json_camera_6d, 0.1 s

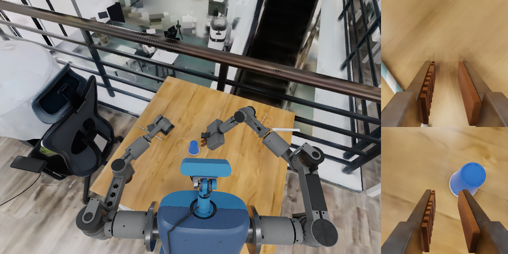R 69 89 1114, -53 47 71, 3 -82 57, 18. L -207 25 1345, -13 23 96, 93 -31 20, 18. Camera 1138, 0 -57 -82
{"right": {"position": [0.069, 0.089, 1.114], "rotation": [-0.849, -0.323, -0.417, 0.034, -0.822, 0.568], "gripper": 0.018}, "left": {"position": [-0.207, 0.025, 1.345], "rotation": [-0.349, -0.922, 0.170, 0.928, -0.314, 0.202], "gripper": 0.018}}

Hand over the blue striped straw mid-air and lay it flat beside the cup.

{"right": {"position": [0.069, 0.089, 1.114], "rotation": [-0.849, -0.323, -0.417, 0.034, -0.823, 0.568], "gripper": 0.018}, "left": {"position": [-0.214, 0.047, 1.330], "rotation": [-0.312, -0.932, 0.185, 0.943, -0.280, 0.180], "gripper": 0.018}}
